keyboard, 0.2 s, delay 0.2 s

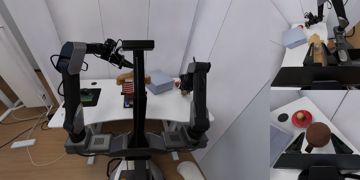R 456 607 824, 45 56 69, 83 0 -55, 82. L -17 321 676, 91 42 5, 4 2 -100, 23. Camera 673, 0 61 80, 100 0 0

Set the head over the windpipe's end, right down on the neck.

R> f3
